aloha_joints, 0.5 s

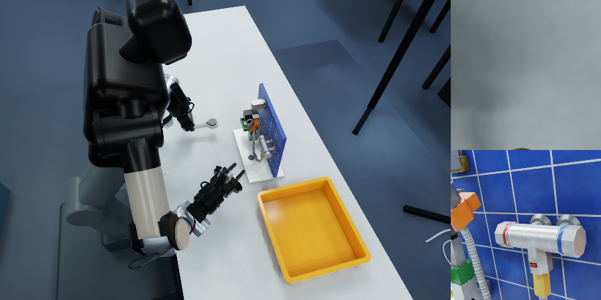R joints -16 -50 61 -89 127 57 76, 291 -148 149, 83 55 8, 55 -82 -13, 30. L joints 9 27 -27 -134 -4 77 -121, 171 180 59, 29 -2 -96, 12 99 2, 20. Camera 92 -727 1114, 15 57 -81, 97 -26 0
[0.163, 0.463, -0.478, -2.342, -0.063, 1.352, -2.110, 0.36, -0.281, -0.866, 1.061, -1.549, 2.210, 0.990, 1.333, 0.54]

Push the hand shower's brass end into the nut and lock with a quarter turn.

[0.098, 0.494, -0.699, -2.296, -0.400, 1.103, -1.931, 0.00, -0.082, -0.798, 0.909, -1.955, 1.717, 0.654, 1.007, 0.66]
